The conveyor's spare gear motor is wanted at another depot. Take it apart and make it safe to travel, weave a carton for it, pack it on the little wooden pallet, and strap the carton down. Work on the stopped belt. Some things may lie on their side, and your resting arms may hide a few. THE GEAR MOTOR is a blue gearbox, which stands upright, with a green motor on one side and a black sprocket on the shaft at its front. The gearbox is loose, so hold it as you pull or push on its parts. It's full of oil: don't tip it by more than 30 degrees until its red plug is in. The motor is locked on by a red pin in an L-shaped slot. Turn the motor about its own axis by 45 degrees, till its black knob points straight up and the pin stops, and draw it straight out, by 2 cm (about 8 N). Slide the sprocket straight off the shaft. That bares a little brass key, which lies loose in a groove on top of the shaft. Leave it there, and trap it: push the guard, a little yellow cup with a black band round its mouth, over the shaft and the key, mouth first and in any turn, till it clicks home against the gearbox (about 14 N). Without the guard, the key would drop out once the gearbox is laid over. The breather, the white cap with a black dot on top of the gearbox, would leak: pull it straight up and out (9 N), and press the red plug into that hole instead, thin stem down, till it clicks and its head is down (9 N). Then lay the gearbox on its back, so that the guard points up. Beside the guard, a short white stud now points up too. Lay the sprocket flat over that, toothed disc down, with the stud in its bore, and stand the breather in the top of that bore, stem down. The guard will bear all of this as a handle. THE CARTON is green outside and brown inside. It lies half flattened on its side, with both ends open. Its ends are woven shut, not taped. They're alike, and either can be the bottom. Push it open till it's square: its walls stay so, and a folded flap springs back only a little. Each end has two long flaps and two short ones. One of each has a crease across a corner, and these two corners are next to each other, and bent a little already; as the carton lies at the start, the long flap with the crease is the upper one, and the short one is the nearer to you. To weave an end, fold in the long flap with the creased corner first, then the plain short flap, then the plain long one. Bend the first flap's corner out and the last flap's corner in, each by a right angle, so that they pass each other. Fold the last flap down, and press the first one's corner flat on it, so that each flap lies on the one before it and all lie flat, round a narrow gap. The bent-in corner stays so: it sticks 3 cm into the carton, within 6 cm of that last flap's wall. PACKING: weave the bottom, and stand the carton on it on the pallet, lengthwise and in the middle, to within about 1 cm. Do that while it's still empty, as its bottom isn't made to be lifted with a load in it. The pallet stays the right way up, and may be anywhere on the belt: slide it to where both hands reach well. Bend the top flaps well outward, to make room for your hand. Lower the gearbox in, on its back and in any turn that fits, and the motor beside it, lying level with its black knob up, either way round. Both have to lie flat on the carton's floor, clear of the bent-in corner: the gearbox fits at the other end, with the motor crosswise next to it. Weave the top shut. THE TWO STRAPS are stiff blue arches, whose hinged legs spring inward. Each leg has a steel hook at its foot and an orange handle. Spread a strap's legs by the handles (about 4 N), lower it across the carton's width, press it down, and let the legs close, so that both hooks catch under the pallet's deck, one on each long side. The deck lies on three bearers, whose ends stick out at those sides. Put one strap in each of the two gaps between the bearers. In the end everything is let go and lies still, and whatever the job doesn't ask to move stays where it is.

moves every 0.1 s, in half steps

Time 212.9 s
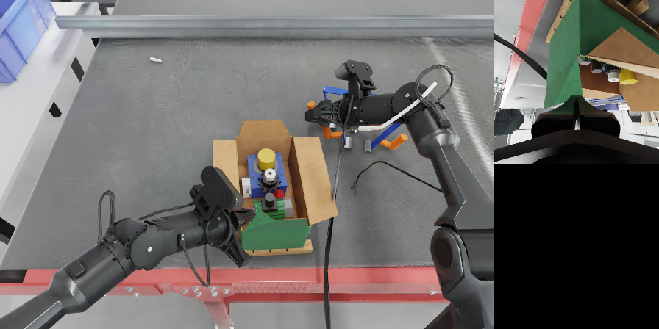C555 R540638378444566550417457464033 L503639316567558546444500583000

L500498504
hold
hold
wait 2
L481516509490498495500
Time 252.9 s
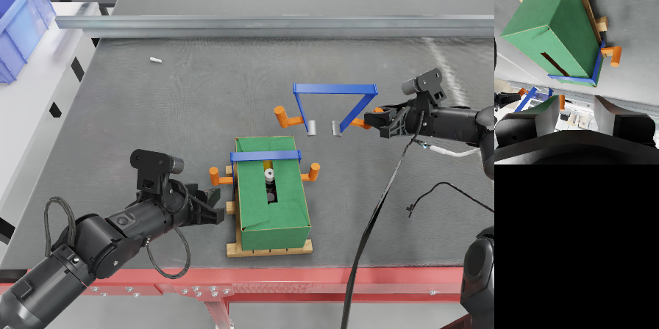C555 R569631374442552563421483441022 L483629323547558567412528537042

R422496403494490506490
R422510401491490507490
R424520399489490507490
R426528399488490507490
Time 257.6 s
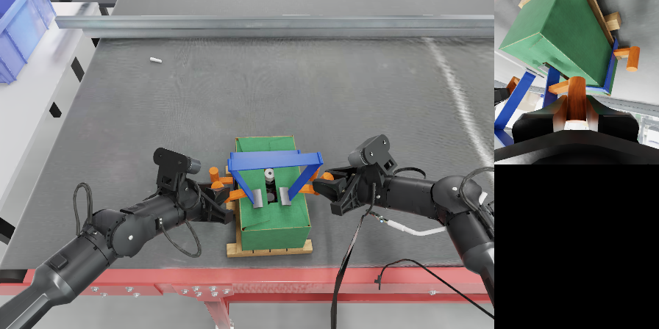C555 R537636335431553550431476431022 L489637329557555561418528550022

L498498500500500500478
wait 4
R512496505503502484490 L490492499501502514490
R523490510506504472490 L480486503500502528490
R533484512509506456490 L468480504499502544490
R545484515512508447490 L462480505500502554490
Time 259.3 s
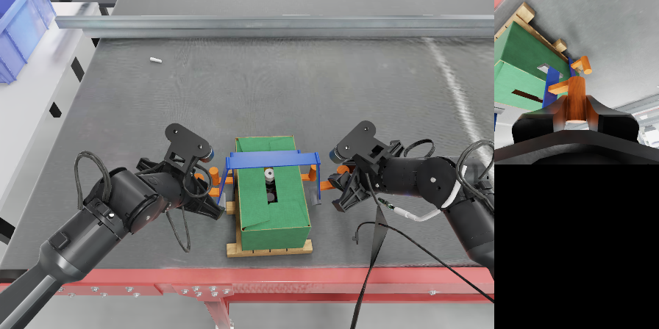C555 R546632336466577553428515432022 L478632329522578558416485552022

R521576521513504487490 L491582509503502512490
R521578521515502487490 L493588510505502510490
R521578521515502489490 L495590510505504510490
R519578521515502489490 L495590510505504508490
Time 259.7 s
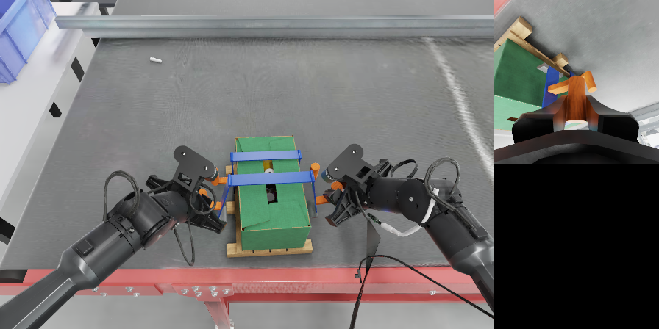C555 R546649336468579553428516432022 L478648329520579558416483552022

R519576521515502489490 L493588510503502508490
R519576521515502489490 L493586510503502508490
R517566519512500493490 L493574508504502506490
R515556519512500495490 L494566506
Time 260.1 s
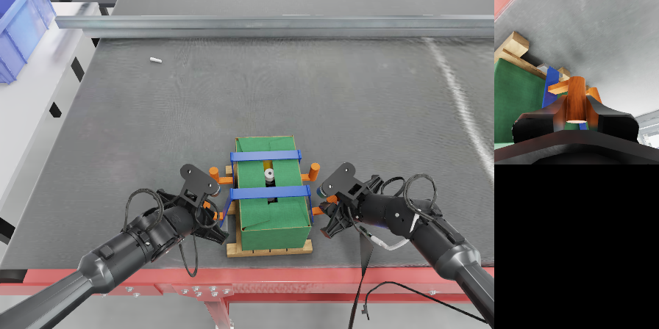C555 R547660336468578553428516433022 L478659330520579558417483552022

R515542517512500495490 L496552506502502502490
R515534515510500495490 L498542506
R513526513510500495490 L498534504502502500490
R513522511510500495490 L498530504
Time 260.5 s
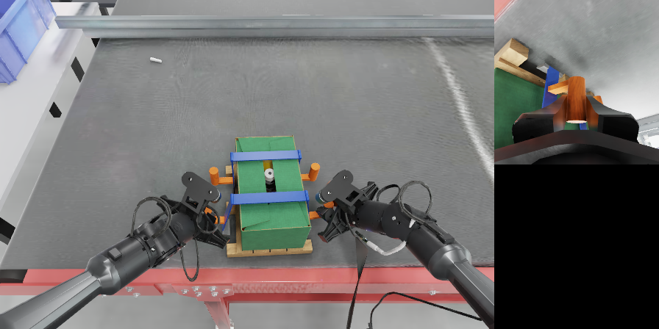C555 R546667336465577554427514433022 L478666330522577559416484552022

R513520509508500497490 L500526502500502496490
R512520507506500498490 L502524502500502494490
R506518502506498504490 L506522502501502488490
R502522498503498510490 L510522501501502484490
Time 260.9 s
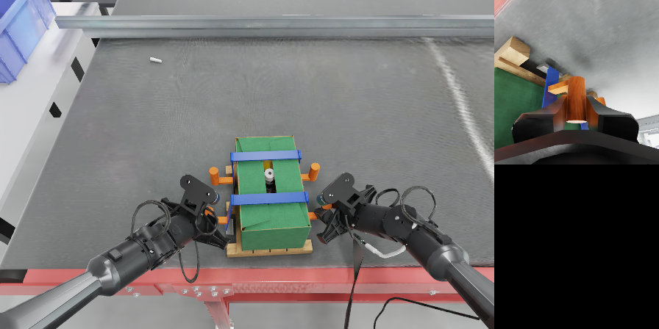C555 R545669337460574554426509433022 L479668331528575560415489552022

R496524496501496514490 L512522499501502482490
R494524494499496514490 L514524499499502480490
R493522491499496514490 L512524499497502482490
R491520489499494512490 L512524499497502486490
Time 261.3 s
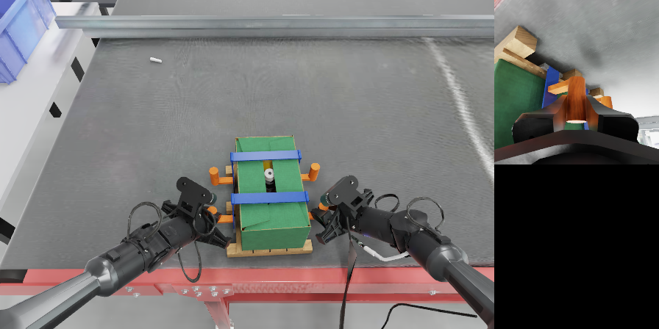C555 R543670337452568555425502434022 L482669332537570561415499553022

R495516492500494506490 L506522496497500492490
R499514492 L500518494
R501510492 L500514494
R503506492494498498490 L500510494496500502490
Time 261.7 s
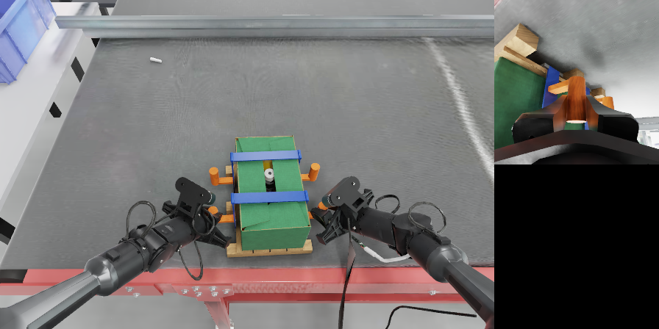C555 R543670337451566556426501433022 L482669332539569561415501553022

R503506492494498498519 L500510494496500502523
R503508492494498498519 L500510494496500502522
R503508492496498498515 L500510494498500502518
R501510490496494496500 L500508496
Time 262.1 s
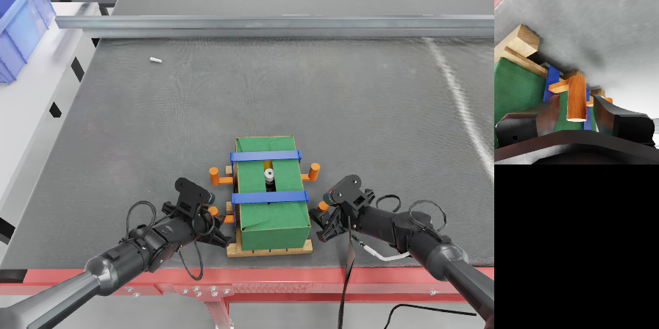C555 R544670338451566557424499435039 L482670332539569561414502552041

R499510488498492494500 L502508496
R499508488498492494500 L502508494
R497506490498494496500 L502508494
R497504490 L502508496
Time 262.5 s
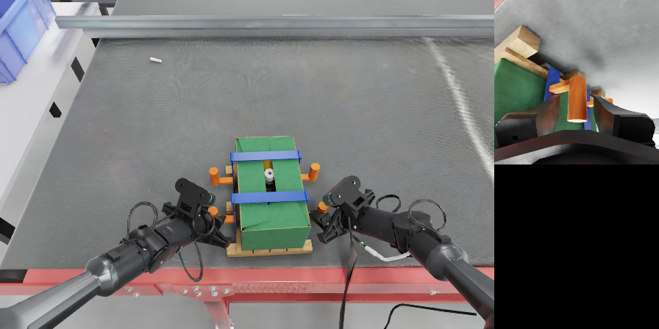C555 R544671337452568555425501434040 L482670331539569561415502552041

R497502492 L500506498
R496500494 L500504498
R496500496
R496500496
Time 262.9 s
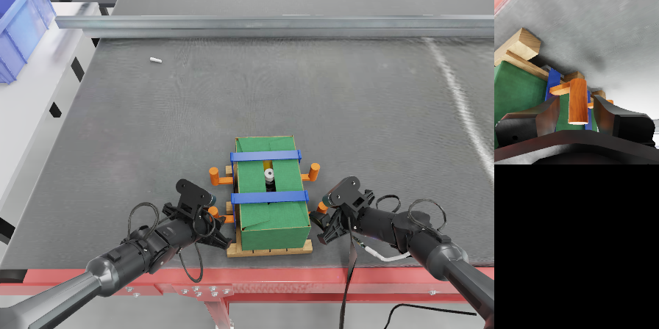C555 R544671337452568555425501433040 L482670331538570561415501552041

R496500496
hold
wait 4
R515482485 L489484483
R530464472 L478466466
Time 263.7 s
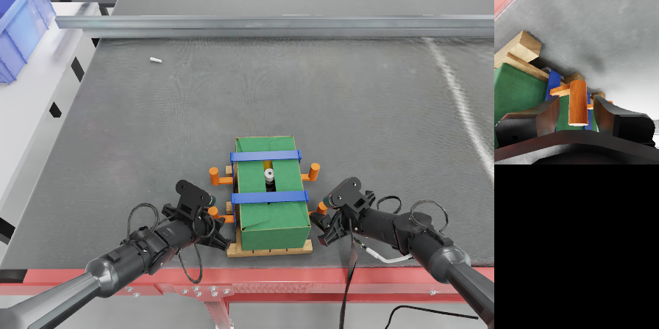C555 R544671336451568555425500433040 L482671330538570560415501552041

R547454459 L463448453
R559452456498500498500 L455436451
R573450457 L439438452
R583448459 L425442453498500500500
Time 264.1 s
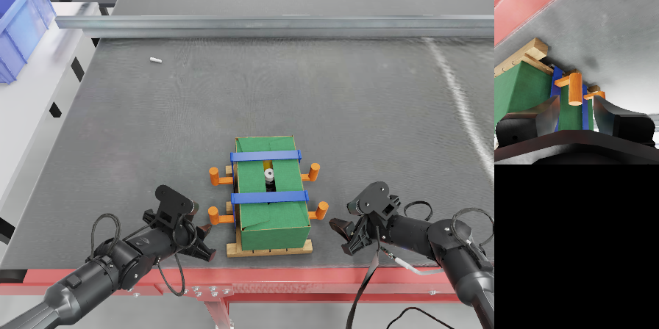C555 R554661328451568554426500433040 L474661322539570560415501553041

R568458470 L436456464
R547470479 L456468471
R524484494 L477486484
R514492503 L490496493
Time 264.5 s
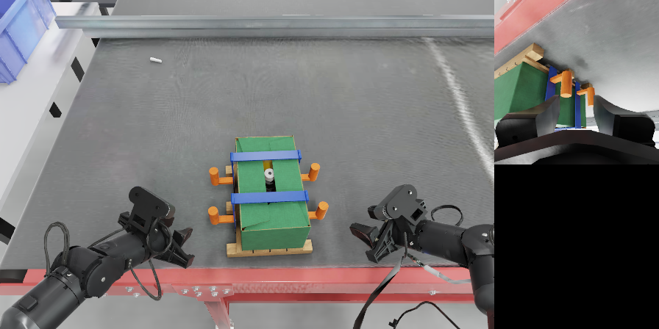C555 R561657323451569553426499433040 L467655317539570560416500554041

R507496511 L496500500
R507496512
R507496512
R507496512
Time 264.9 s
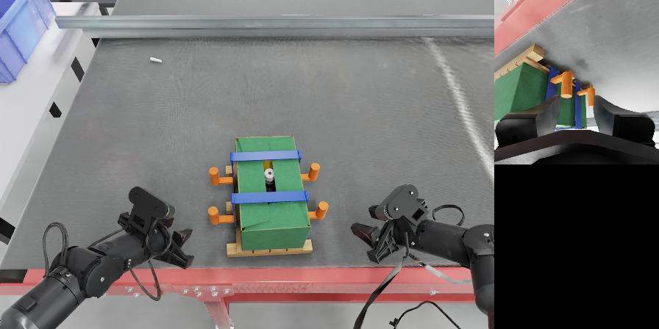C555 R561656323451569554426500432040 L467655317539570560416500554041

R505498510
R503500508
R502500506
R500500504
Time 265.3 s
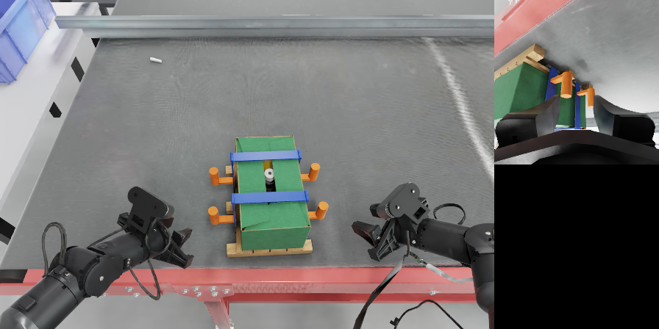C555 R562656324451568554426500433040 L467655317539570559416502553041

hold
hold
hold
hold
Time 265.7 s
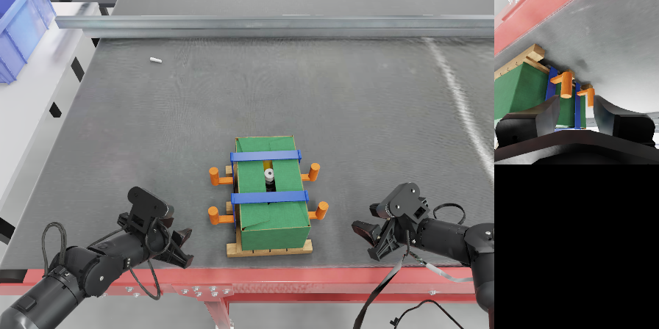C555 R562656324451568554426500433040 L467655317539570559415502553041

hold
hold
hold
hold
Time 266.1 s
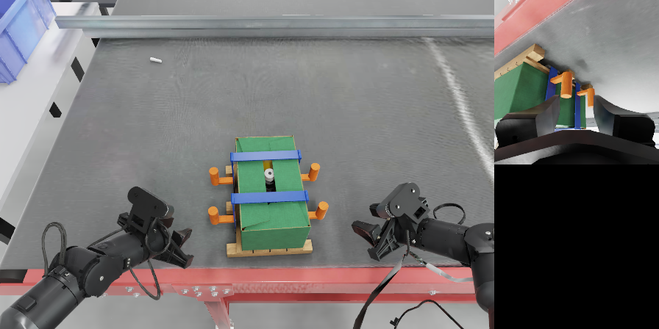C555 R562656324451568554426500433040 L467655317539570559416502553041

hold
hold
hold
hold
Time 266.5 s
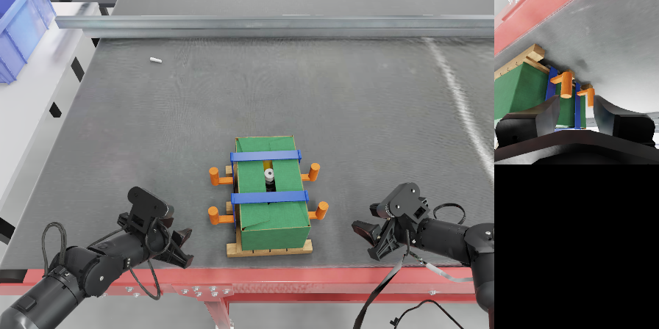C555 R562656324451568555426500433040 L467655317539570559415502553041

done
